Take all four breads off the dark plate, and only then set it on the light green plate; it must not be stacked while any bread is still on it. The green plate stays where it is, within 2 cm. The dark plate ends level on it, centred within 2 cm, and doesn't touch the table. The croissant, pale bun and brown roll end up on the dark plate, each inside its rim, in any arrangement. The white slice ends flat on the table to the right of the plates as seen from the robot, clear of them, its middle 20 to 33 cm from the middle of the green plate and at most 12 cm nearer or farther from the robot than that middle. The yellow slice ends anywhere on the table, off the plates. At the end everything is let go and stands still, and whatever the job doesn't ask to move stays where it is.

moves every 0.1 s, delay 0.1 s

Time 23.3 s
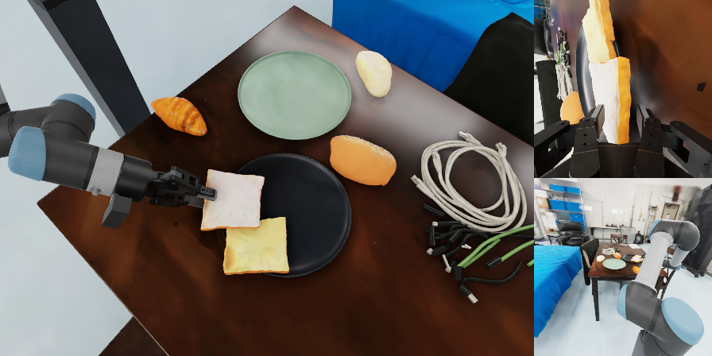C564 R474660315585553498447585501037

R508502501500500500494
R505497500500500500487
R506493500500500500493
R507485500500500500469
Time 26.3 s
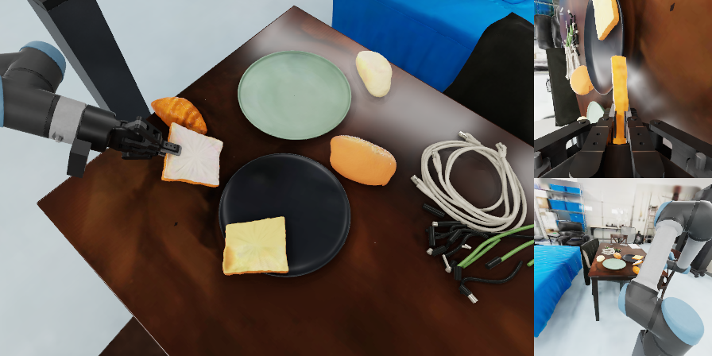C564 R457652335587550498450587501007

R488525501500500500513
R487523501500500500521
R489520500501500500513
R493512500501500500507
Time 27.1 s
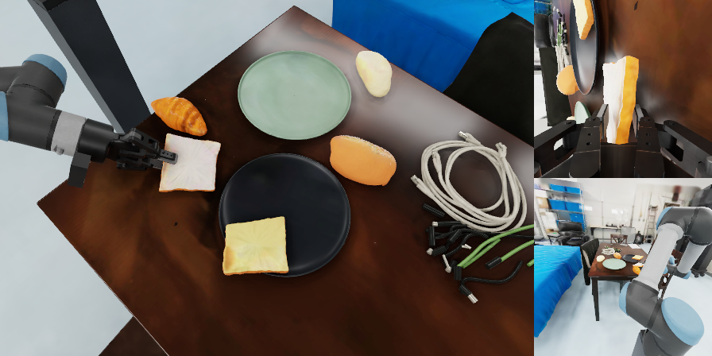C564 R452661336586550498450586501028

R498503500
R499502500
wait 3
R490500501
R480499501
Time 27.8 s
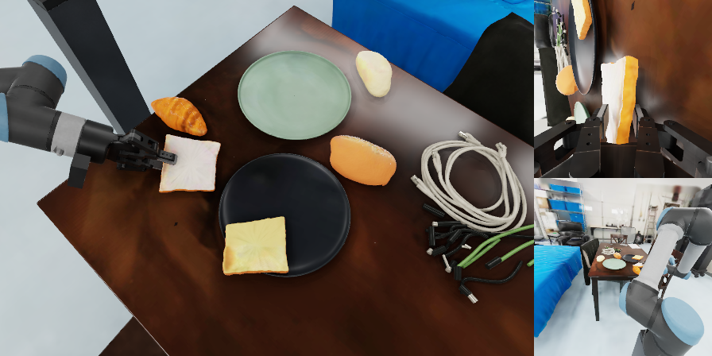C564 R452662336586550499450586501028

R475486499
R477472496
R500474473499500500509
R521486452499499501509
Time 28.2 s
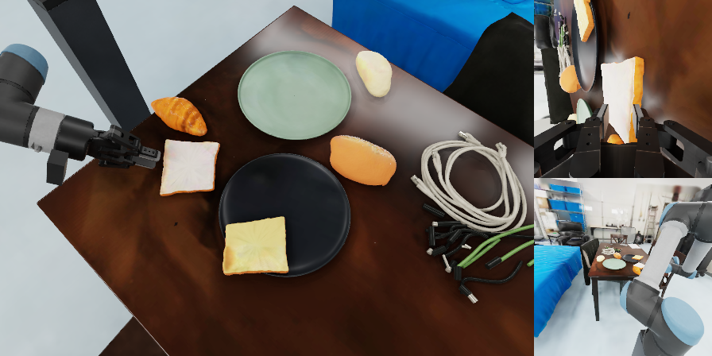C564 R444657334586550499450586502028

R539499437500498501509
R541504438500497501500
R543507438500498501500
R543508438500498502500
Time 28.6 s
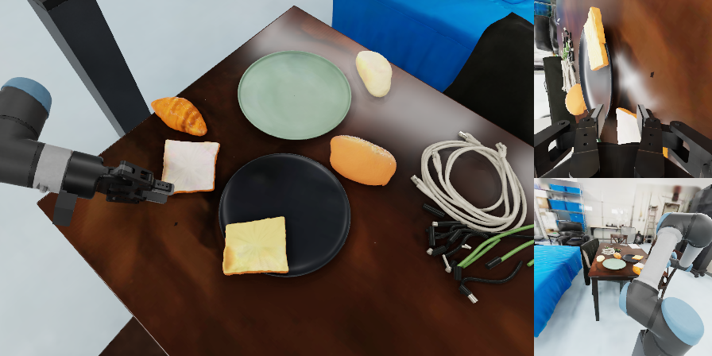C564 R456656313586551500449586500037

R542507440
R541508442500497502500
R533506455
R525505468
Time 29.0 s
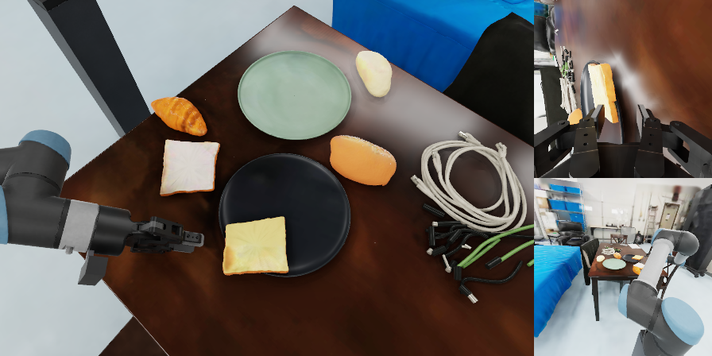C564 R471658290585553502447585499037

R513502486
R507502495
R502501501
R502500501
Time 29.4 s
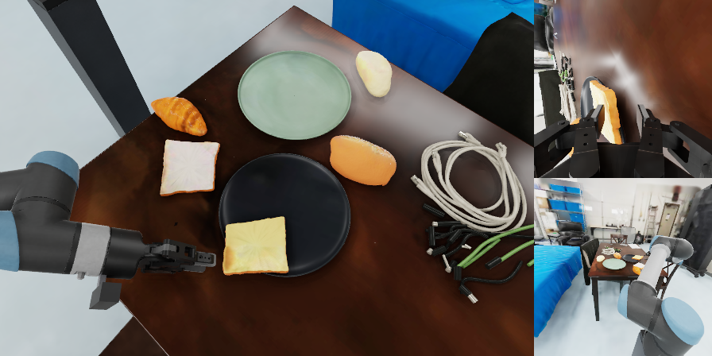C564 R475659284585553503447585498037

R502500501
R502500501
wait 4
R509501502
R518503503501499500500
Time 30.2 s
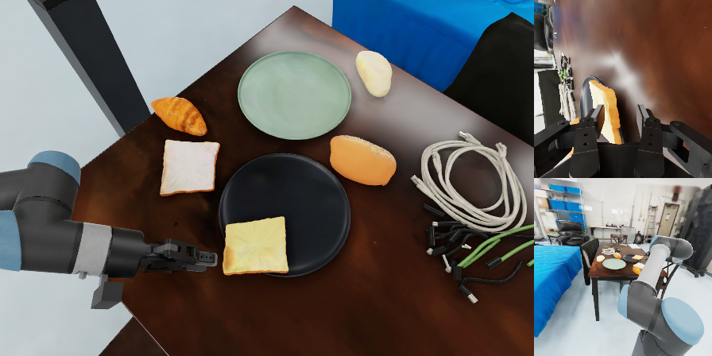C564 R476660284585553503447585498037

R524504503
R523504502
R521504501
R519504501
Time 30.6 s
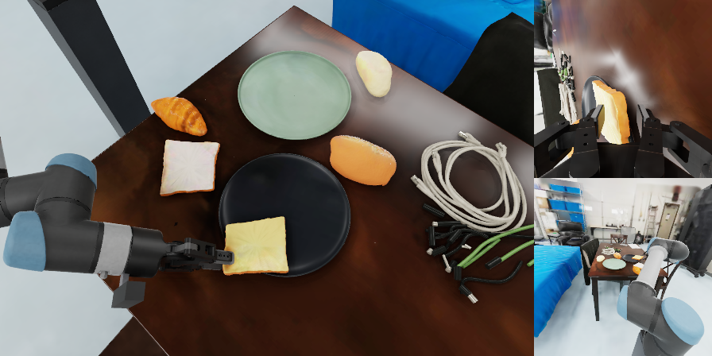C564 R483660285585553504447585498037

R512503501500500500494
R506502501500500500494
R503498500499500500487
R504495500499500500493
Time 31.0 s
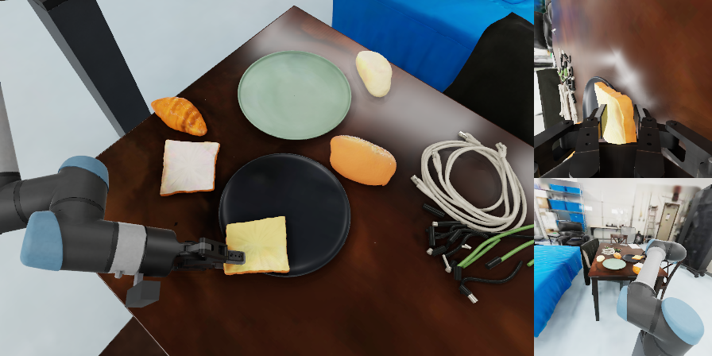C564 R487661286585553504447585498031

R505486500500500500469
R505477499500500500476
R503470499500500500477
R501469499499500500487
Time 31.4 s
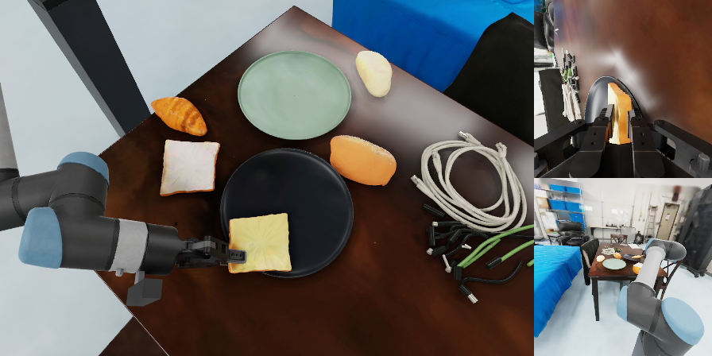C564 R489656286585553504447585499013

R500479500499500500488
R500490500499500500490
R500497500500500500491
R500497500500500500491
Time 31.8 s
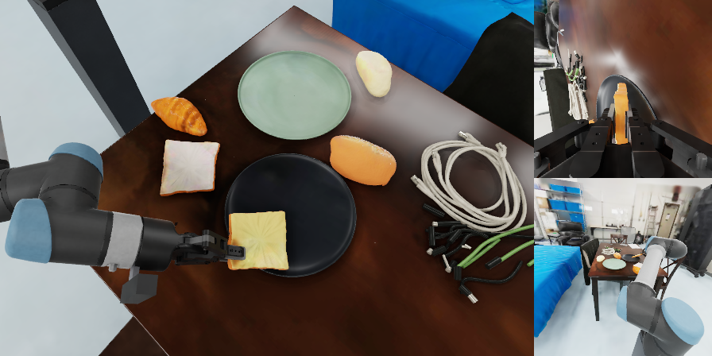C564 R489651286584553504447585498009

R500497500
R500498500
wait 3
R494489494500501499491
R488480489500503499491
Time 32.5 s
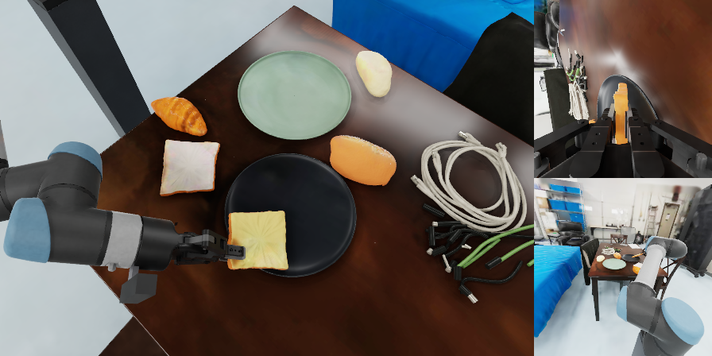C564 R489650286585553504447585498009

R469481473500514499491
R455489462499524498491
R446499454499530498491
R448503456500529497491
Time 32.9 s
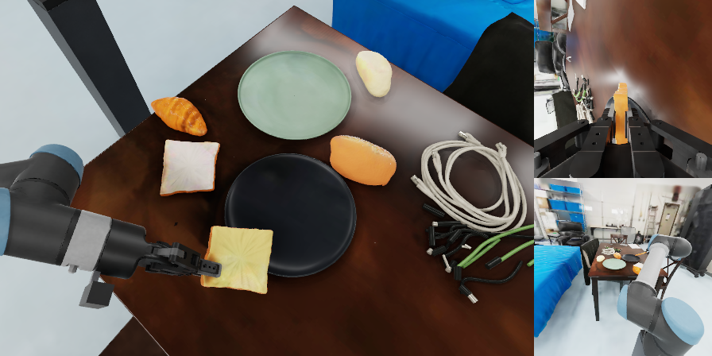C564 R478645276585552487449586508009

R462517469501519498491
R475530482501509499491
R487535495
R490530499
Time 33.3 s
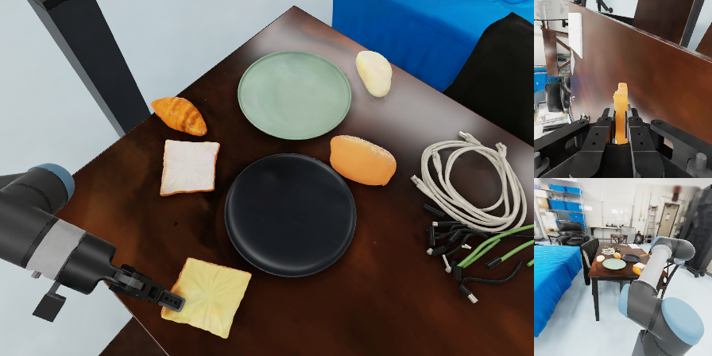C564 R466650266581550469453587518009

R490527502500500500514
R489527503500500500511
R489524503501500500519
R490522503501501500511
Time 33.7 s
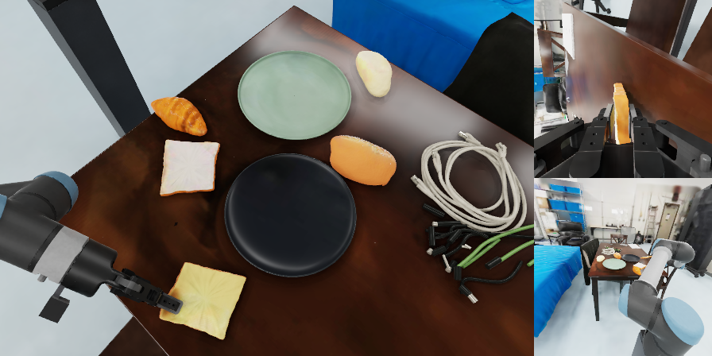C564 R463658266581550469453587518019

R493516501501501500507
R495511501
R497507500
R497506500
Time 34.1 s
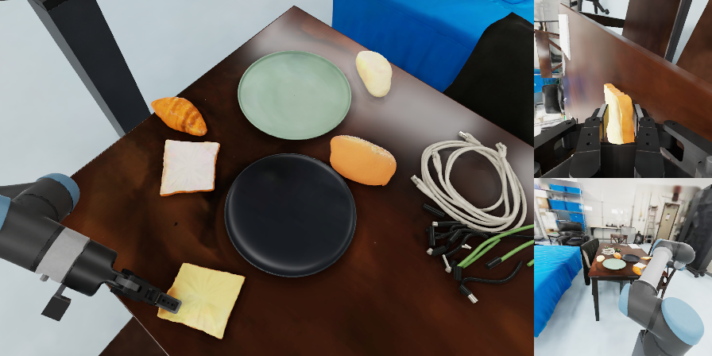C564 R462661267581550468453587518028

R497505499
R497505499
R498504500
R499502500
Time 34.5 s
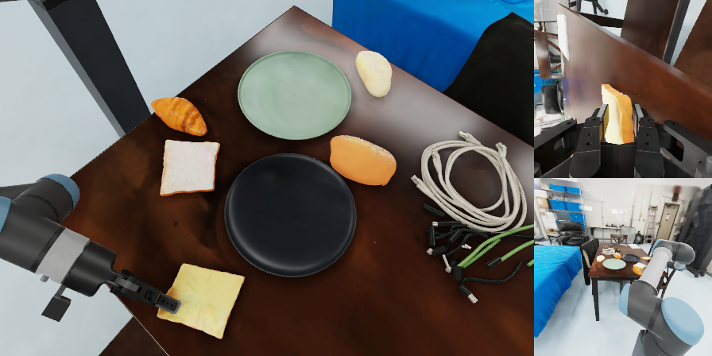C564 R461662267580550468453587519028

hold
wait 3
R492500503
R484499507
R478488509
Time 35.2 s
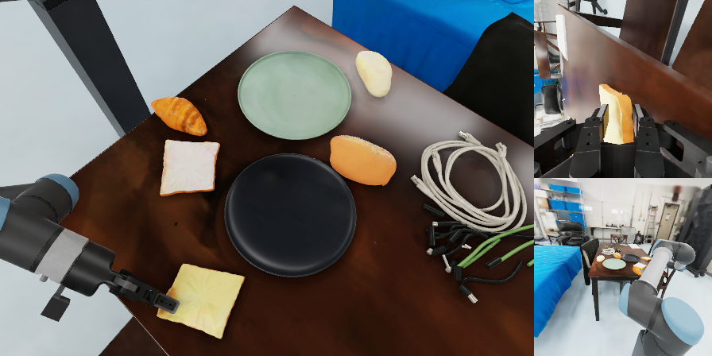C564 R460663267580550468453586519028

R478477509
R495476526499491500500
R511483544499484501500
R527495558499477501500
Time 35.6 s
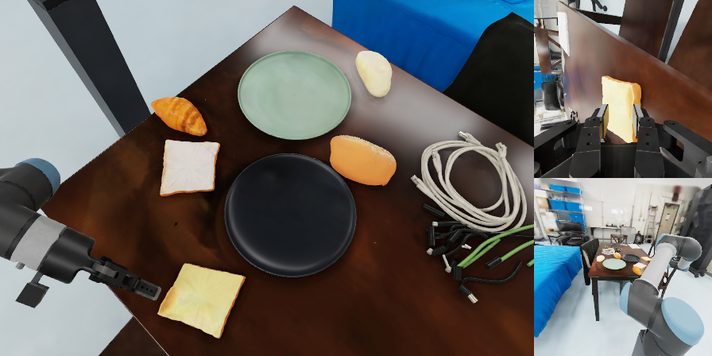C564 R454658274582551473452586517028

R532503559499477502500
R535508559499476502500
R535508557499478502500
R527505544500483501500
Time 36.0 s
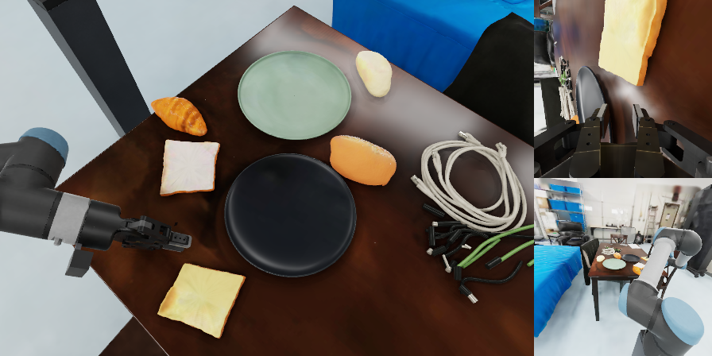C564 R465661296585553498447585502028

R521502532500487500500
R511498516500494500500
R506496508499497500500
R502495501
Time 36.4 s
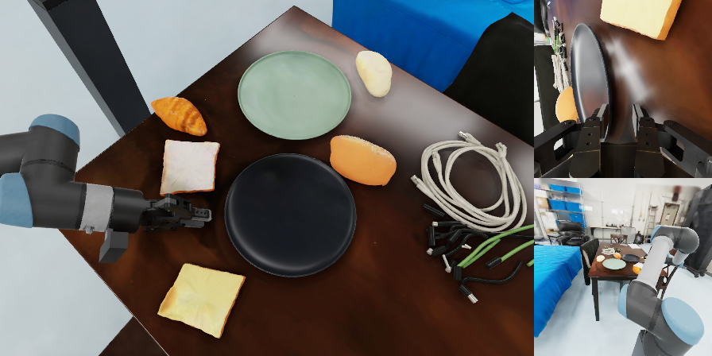C564 R471663306584553510447585495028

R502496501
R502496500
R502496501
R502497501
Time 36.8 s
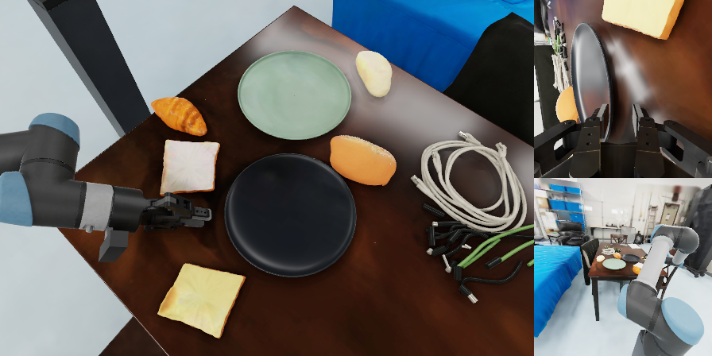C564 R471662306584553510447585494028

R501498500
hold
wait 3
R509502501
R517503502
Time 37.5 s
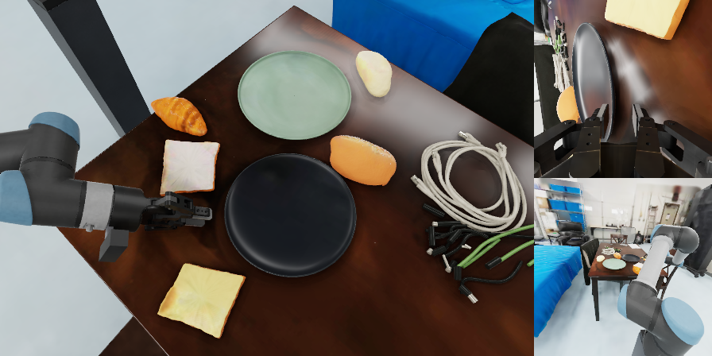C564 R472662306584553510447585494028

R521504503
R518504502
R515504502
R514504502
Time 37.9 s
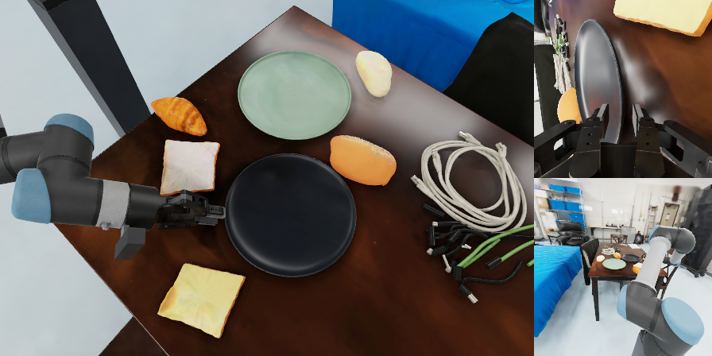C564 R478662307584553510447585494028

R513504502
R513504502
R508504501
R504504501
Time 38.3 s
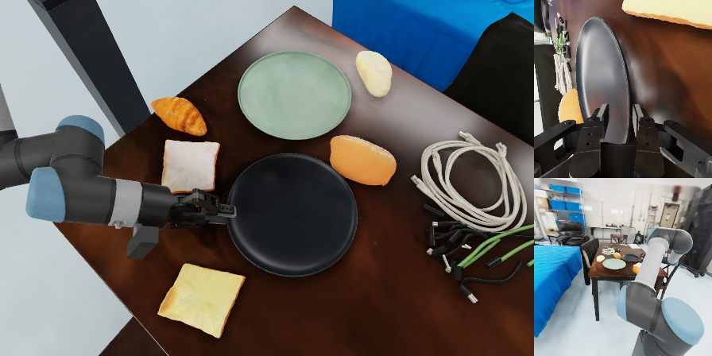C564 R483662307584553510447585494028

R501504501500500500472
R501504501500500500472
R500504501501500500473
R500504501501500500487
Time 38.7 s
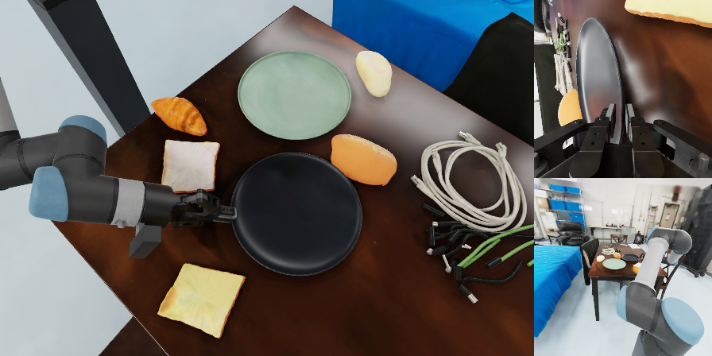C564 R483662308584553510447585493010

R500503500501500500494
R500502500500500500494
R500501500500500500494
hold
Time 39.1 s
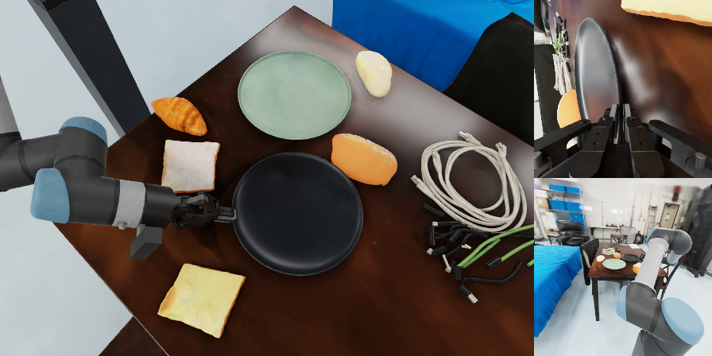C564 R483663308584553510447585494006

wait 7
R500499500
R500498500
R500498500500500500522
R500498500500500500522
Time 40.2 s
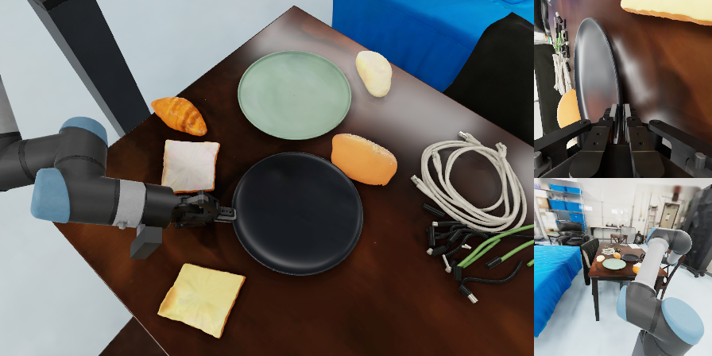C564 R483663308584553510447585494006

R500498500500500500522
R500498500500500500512
R500498500
hold
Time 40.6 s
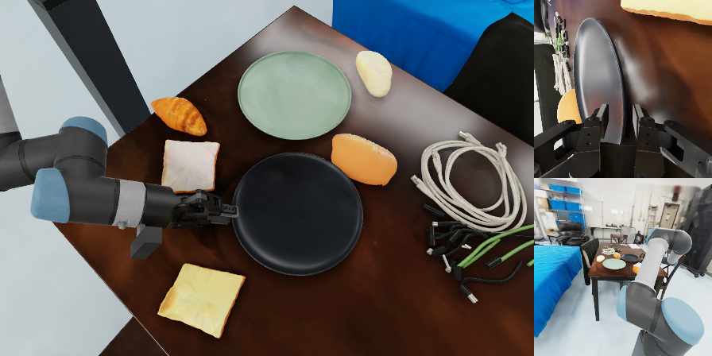C564 R483663308584553510447585494028

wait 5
R502500500
R504501501
R506501501
R507502501
R507503501
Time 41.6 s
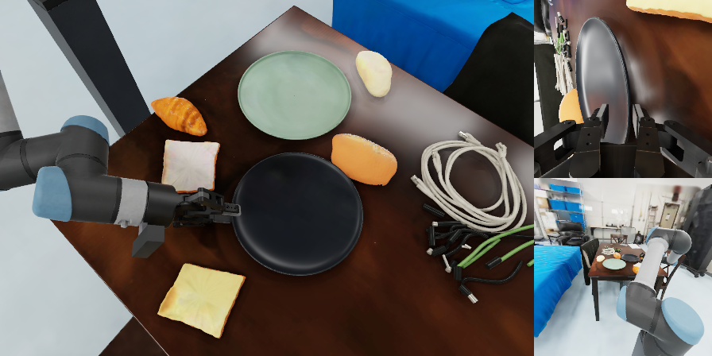C564 R485662308584553510447585494028

R506504501
R504505500
R502504500
R501504500500500500472
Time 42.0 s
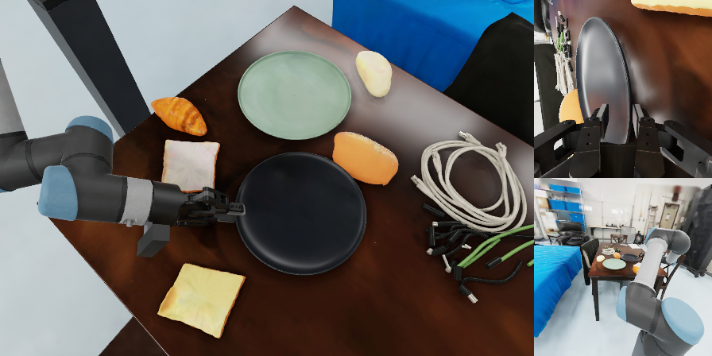C564 R487662308584553510447585494028

R500504500500500500472
R500503500500500500472
R500503500500500500487
R500503500500500500494
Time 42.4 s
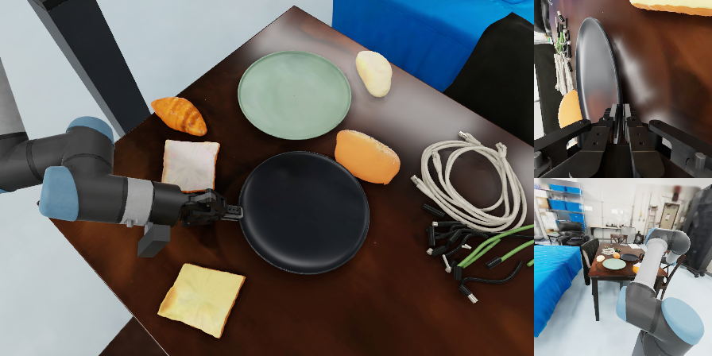C564 R487662308584553510447585494006

R500502500500500500494
R500501500500500500494
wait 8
R500499500
R500498500
R500498500500500500522
